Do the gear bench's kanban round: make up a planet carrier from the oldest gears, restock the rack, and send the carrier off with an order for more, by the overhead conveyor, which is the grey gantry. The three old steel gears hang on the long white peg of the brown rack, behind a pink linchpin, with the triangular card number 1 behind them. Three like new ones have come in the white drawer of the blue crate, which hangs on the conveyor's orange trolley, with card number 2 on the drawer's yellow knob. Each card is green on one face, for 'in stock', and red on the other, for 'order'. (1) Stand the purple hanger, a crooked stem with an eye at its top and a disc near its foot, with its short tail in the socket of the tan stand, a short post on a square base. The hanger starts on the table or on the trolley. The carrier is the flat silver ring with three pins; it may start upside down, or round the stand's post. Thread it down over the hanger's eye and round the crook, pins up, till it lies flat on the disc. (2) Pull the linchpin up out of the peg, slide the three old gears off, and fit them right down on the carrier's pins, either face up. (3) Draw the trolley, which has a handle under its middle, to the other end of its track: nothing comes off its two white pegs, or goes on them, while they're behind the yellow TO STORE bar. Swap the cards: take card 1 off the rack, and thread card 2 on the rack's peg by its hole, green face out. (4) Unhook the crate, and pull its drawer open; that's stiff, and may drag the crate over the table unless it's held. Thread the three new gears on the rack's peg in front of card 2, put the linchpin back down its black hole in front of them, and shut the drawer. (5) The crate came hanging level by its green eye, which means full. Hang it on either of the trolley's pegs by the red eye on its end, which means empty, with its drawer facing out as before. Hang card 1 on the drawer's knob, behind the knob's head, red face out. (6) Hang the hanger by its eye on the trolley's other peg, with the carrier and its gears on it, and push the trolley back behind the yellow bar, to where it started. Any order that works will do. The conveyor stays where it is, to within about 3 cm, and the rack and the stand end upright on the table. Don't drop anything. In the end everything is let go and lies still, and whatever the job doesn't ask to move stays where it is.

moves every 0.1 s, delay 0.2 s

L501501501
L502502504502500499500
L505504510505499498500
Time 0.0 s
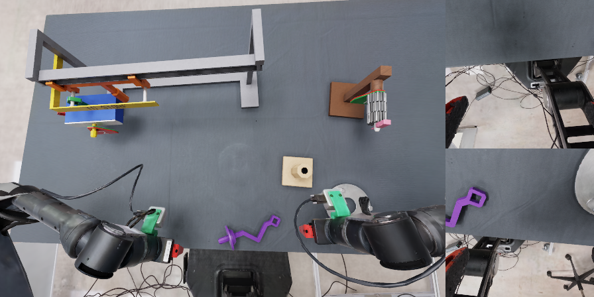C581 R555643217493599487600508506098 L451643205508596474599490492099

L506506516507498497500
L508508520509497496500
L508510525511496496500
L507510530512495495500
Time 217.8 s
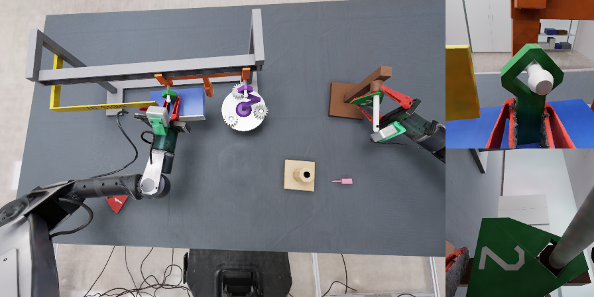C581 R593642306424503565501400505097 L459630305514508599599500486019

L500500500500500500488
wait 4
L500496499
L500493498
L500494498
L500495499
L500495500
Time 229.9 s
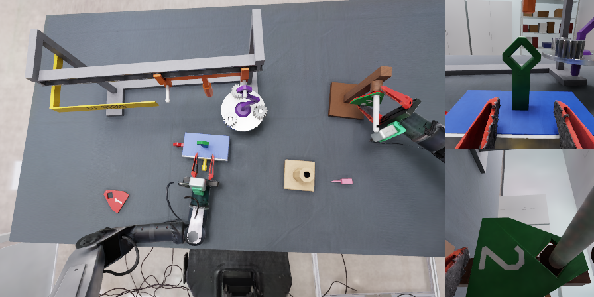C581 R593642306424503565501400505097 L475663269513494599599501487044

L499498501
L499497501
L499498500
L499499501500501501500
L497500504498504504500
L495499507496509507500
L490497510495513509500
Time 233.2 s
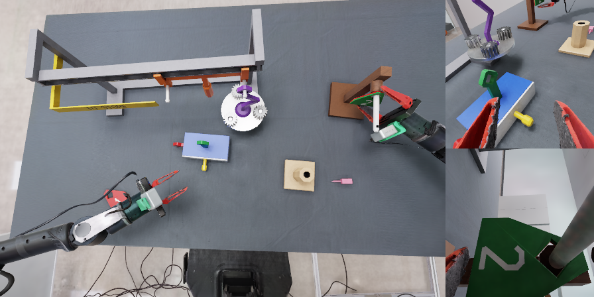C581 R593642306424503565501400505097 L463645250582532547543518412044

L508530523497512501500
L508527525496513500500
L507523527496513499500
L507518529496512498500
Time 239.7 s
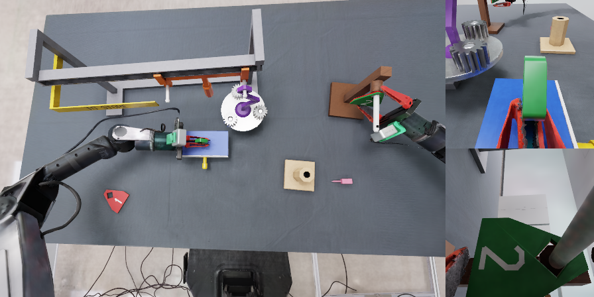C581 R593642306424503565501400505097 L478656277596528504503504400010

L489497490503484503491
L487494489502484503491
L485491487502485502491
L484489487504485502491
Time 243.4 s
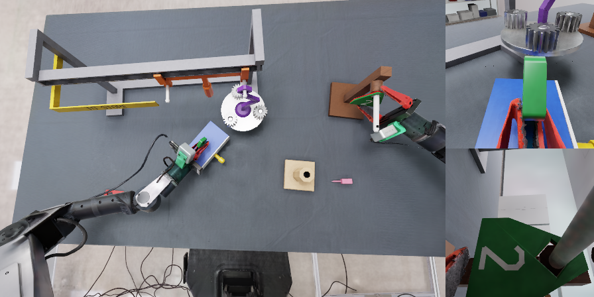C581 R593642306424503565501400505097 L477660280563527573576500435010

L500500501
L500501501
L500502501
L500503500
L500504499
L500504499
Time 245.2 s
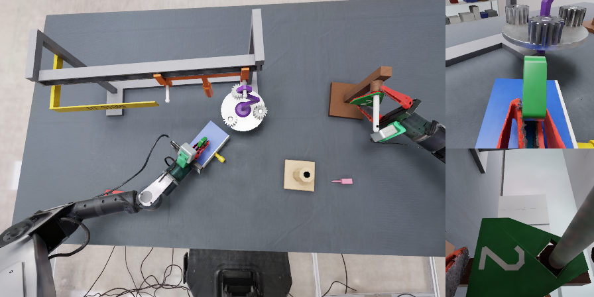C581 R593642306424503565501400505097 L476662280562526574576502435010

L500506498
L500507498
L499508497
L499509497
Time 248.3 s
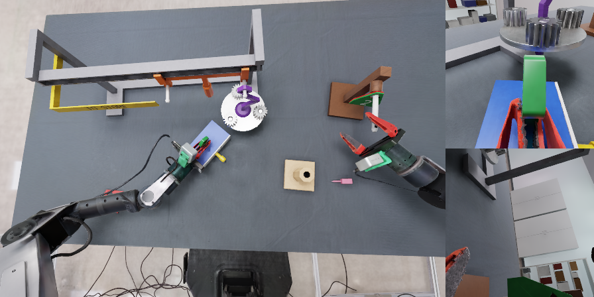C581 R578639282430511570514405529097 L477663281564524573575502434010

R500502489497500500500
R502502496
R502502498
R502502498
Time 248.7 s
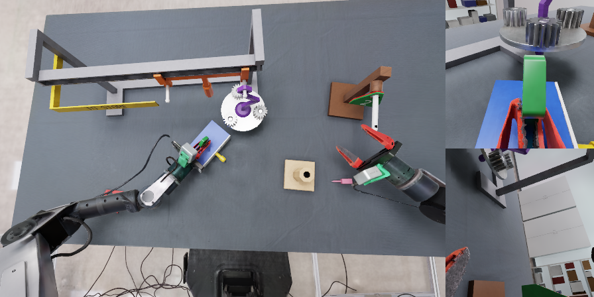C581 R576639277429514569515407534097 L477663281564524573575502434010

R502502498
R502502498
R501502499
R501501499
R498500500499500501500
R491499500499500504500
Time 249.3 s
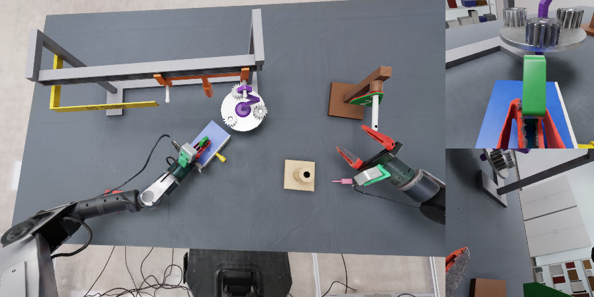C581 R576639276429514569515407534097 L477663281564524573575502434010

R481498501497501508500
R470497501496501512500
R461496501495501515500
R455498500493501517500
R451499499490501519500
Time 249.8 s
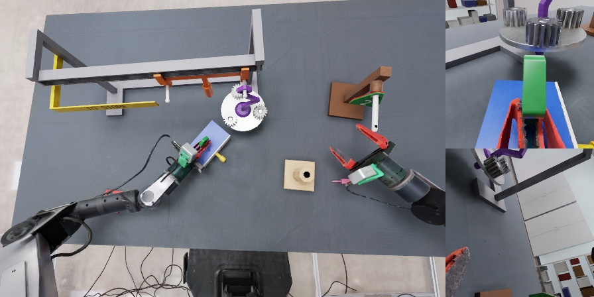C581 R569639277430509571527412538097 L477663281564524573575502434010

R448501497488502520500
R447503495487502519500
R446505492485502518500
R447507490484501517500
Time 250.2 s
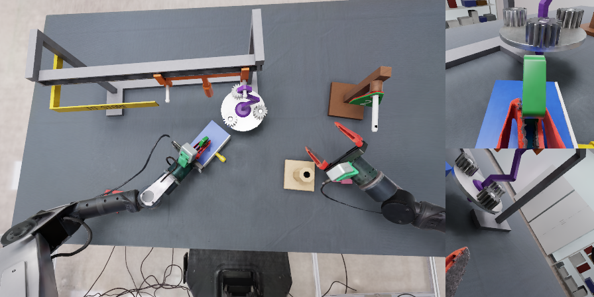C581 R552639277432503574549427548097 L477663281564524573575502434010

R448509488484500515500
R451510486484500512500
R454509483484499511500
R458508482486499509500
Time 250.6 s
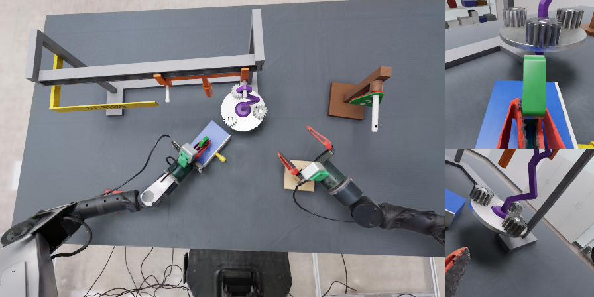C581 R536643274434507575562449560097 L477663281564524573575502434010

R465507484488499506500
R472505486490498505500
R482502491494498504500
R491500496
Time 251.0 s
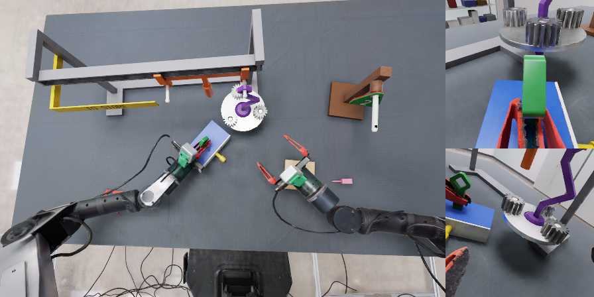C581 R523646268432514572565466568097 L477663281564524573575502434010

R496500499
R497500500
R497500500
R497500499
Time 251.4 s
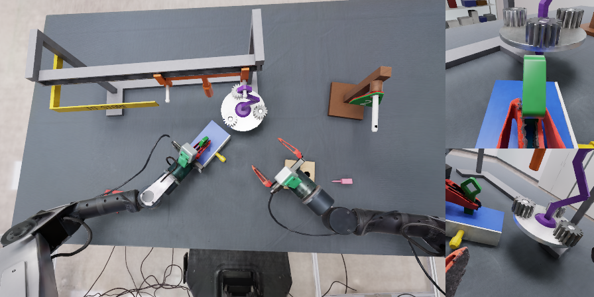C581 R521646267431514571565468569097 L477663281564524573575502434010

R498500500
hold
hold
hold
R497503501499501500500
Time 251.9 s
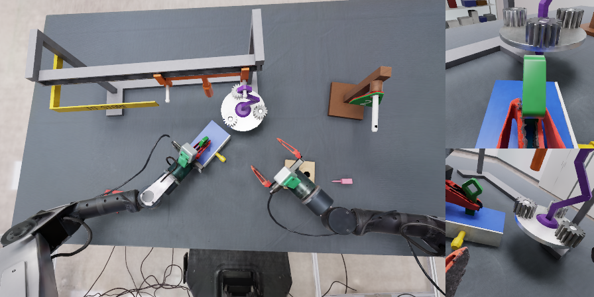C581 R521646267431514571565468569097 L477663281564524573575502434010

R489512501494501500500
R477524500489501501500
R466532498484500502500
R457536493481499501500
R452535489481499501500
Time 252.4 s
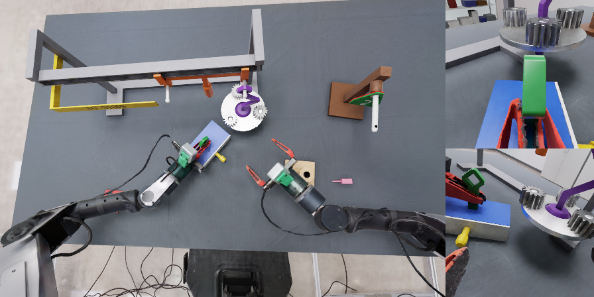C581 R515655268433525570567479571097 L477663281564524573575502434010

R452529486483498501500
R458522485486497501500
R471513489492498501500
R486505495497499501500
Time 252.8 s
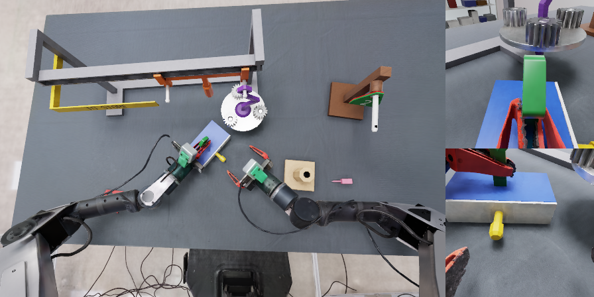C581 R499668263432541561566498575097 L477663281564524573575502434010

R495502498
hold
hold
hold
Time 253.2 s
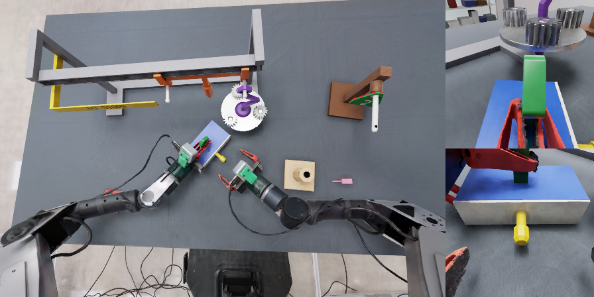C581 R496669262431542559565500576097 L477663281564524573575502434010

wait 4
R491506505
R473516515501499501500
R465517516
R473505509
R486496501
R496496500
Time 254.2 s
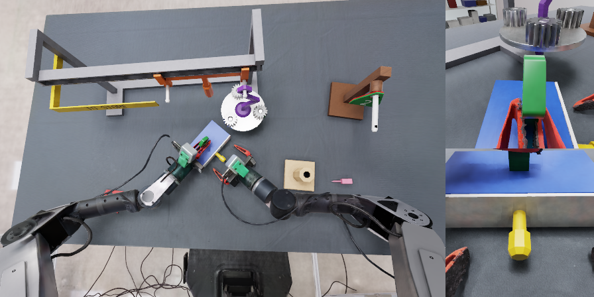C581 R488676267431542559565500576097 L477663281564524573575502434010

R500498502
R501498502
R501498502
R501499502
R500499501
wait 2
R500499501501500500460
R500499501501500500460
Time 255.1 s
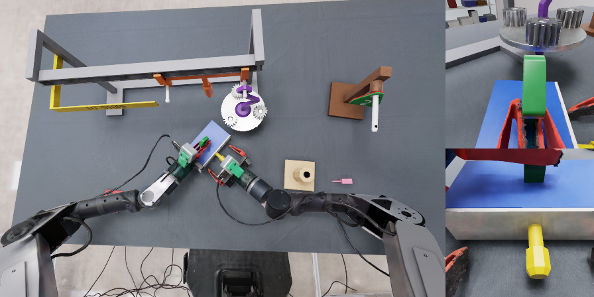C581 R487675267430541559565500576097 L477663281564524573575502434010

R500500500500500500460
R500500500500500500460
R500500500500500500460
R500500500500500500463
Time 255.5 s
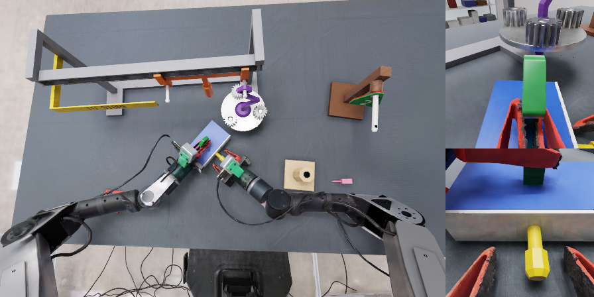C581 R486675267430541559565500576037 L477663281564524573575502434010

R500500500500500500479
R499501498499500500485
R500501498500500500485
R500501499500500500485
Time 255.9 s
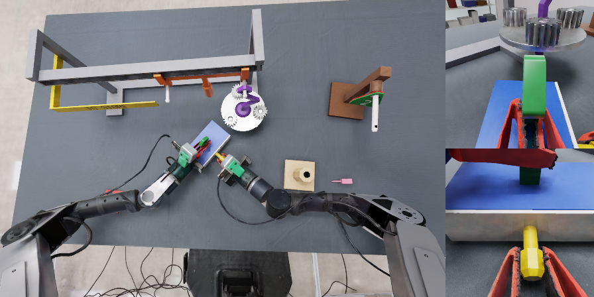C581 R487675268431541560565499576015 L477663281564524573575502434010

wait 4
R510501491
R528501476
R536501470
R525502478 L494499505
R511502490 L490499507501497501491
R504502497 L490500506501497501491
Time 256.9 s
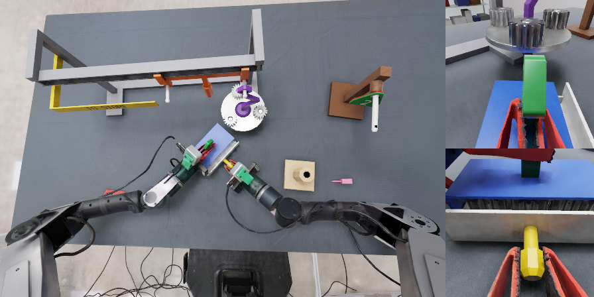C581 R495675260431540560566499576015 L481663279567523571573500431010

R503502497 L491500506501497501491
R503502497 L490501506501497501491
R503502497 L490501506500497501491
R503502497 L491501506500497501491
R502501498 L491500506
R501501499 L491500506
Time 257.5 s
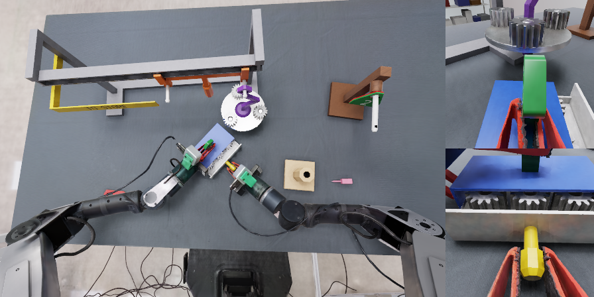C581 R496675260431540560565499576015 L481663279567523571573499431010

R501501499 L491500506
R511502491 L491500506
R529502476 L491500506
R535502471 L491500506
R524502481 L491500506
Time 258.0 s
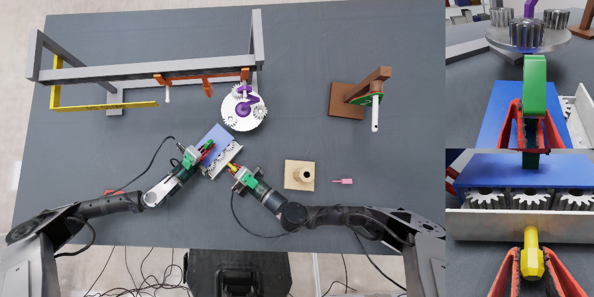C581 R500675256431540560565499576015 L481663279567523571573499431010

R510502494 L491500506
R504501500 L489500507501497502491
R503501500 L489500507501497502491
R503501500 L489500507501497501491
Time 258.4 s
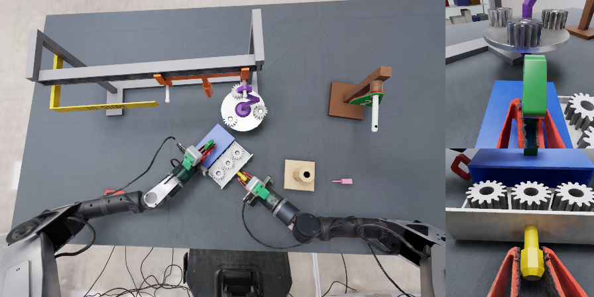C581 R505674252430540560565499576015 L482663278567523570573499431010

R503501500 L489500507501497501491
R503501500 L489500507501497502491
R503501500 L489501507501497502491
R503501500 L489500507501497501491
R503501500499501500533 L489500508501497501491
R503501500499501500533 L489501508501497502491
R503501501499501500525 L490500506500497501491
R498499503500501501506 L495500503
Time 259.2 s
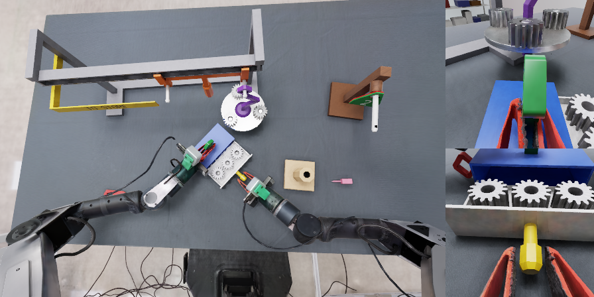C581 R506675251431541559565499576041 L480663279566523572574501432010

R498498503
R498498503
R498498502
R498498501
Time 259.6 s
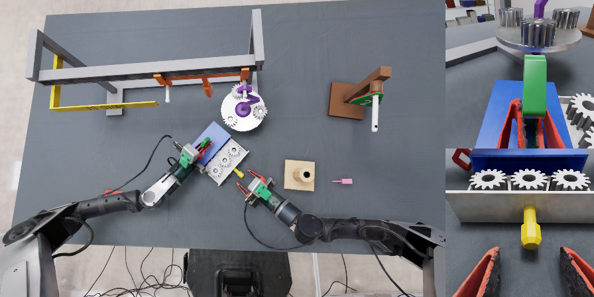C581 R506675251431541559565500576046 L479663280565524573575501433010

R498498501
hold
hold
hold
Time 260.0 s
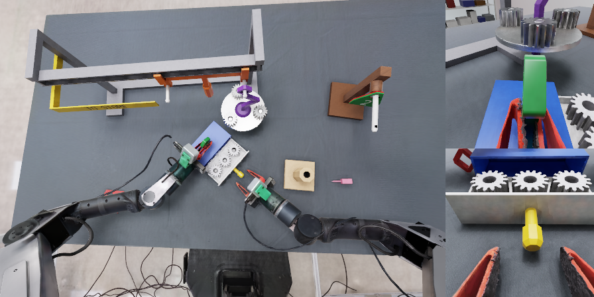C581 R506675251431541559565500576046 L479663280564524573575501433010

R499498502
R495492504501498503500
R491483508503497507500
R487473512505495511500
R485468513505493512500
R483463512506490513500
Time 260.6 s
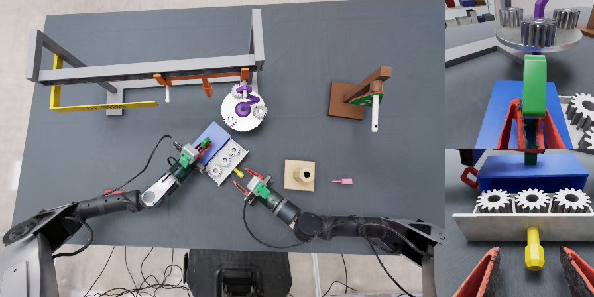C581 R502669253425532558562504578046 L479663280564524573575501433010

R482460510506488513500
R483461506506485511500
R484464502506483509500
R486469499505481505500
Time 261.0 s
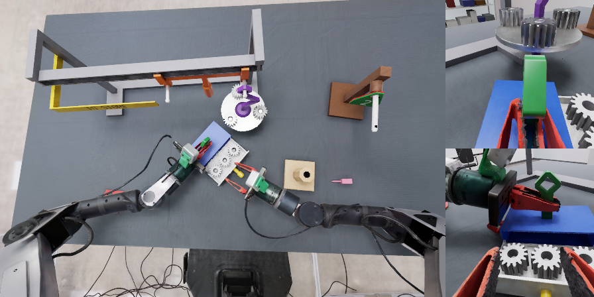C581 R495654255411513544546511588046 L479663280564524573575501433010

R489476497504480501500
R494482497504481498500
R498491498504483493500
R502498500502484490500
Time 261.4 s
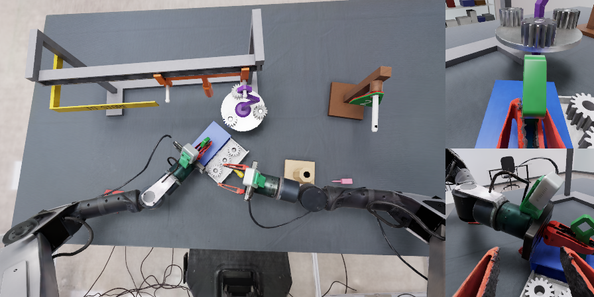C581 R490644251402508518519509598046 L479663280564524573575501433010

R506503504501487488500
R509506508502490486500
R510508511503493485500
R511508513503496486500
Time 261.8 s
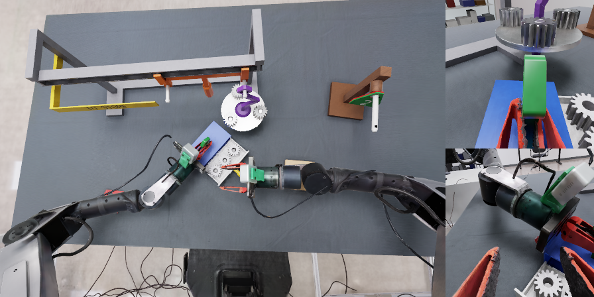C581 R492646250403524498500509600046 L479663280564524573575501433010

R510506513502497489500
R509505511502498491500
R506503509501500495500
R502500504
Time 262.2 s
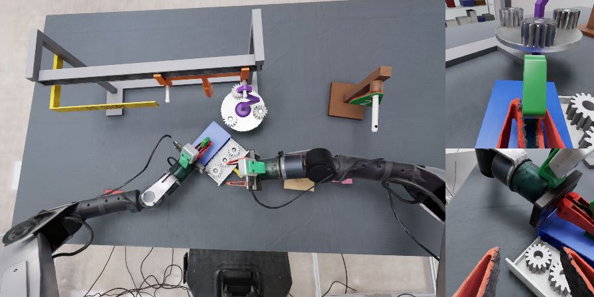C581 R496650254409540494497508600046 L479663280564524573575501433010

hold
hold
hold
hold
